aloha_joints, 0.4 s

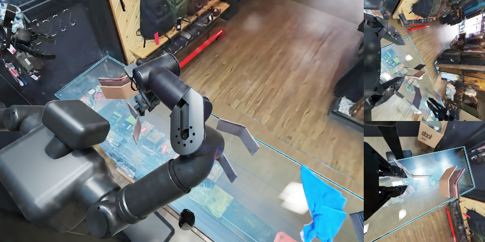R joints 46 -157 -75 -109 -126 60 -2, 339 54 148, 7 33 -94, 97 -23 0, 25. L joints 41 55 96 -118 24 65 -95, 269 539 255, 68 -42 -60, -51 -86 2, 103. Camera 48 -411 890, 40 35 -84, 66 -75 0
[0.721, 0.964, 1.682, -2.067, 0.421, 1.133, -1.651, 1.00, 0.797, -2.732, -1.309, -1.910, -2.201, 1.052, -0.027, 0.25]

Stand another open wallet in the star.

[0.721, 0.964, 1.682, -2.067, 0.421, 1.133, -1.651, 1.00, 0.772, -2.477, -1.287, -1.998, -1.964, 1.242, 0.187, 0.25]
